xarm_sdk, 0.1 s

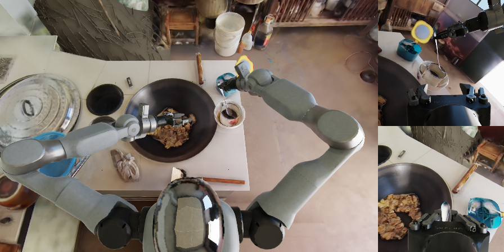R 658 -150 259, 49 41 -77, 62 -79 -3, 18. L 473 19 269, 39 -80 -45, -62 -59 52, 70. Camera -12 -9 1210, 42 2 -91, 0 -100 -2
right.set_servo_cartesian([657.8, -149.6, 259.3, -177.7, -39.8, 36.6])
right.set_gripper_position(148)
left.set_servo_cartesian([473.1, 18.6, 269.1, 131.2, -46.4, -6.7])
left.set_gripper_position(585)

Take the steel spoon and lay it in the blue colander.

right.set_servo_cartesian([638.9, -134.5, 278.0, -177.8, -39.8, 35.7])
right.set_gripper_position(0)
left.set_servo_cartesian([483.2, 6.1, 273.8, 129.7, -46.2, -6.6])
left.set_gripper_position(574)
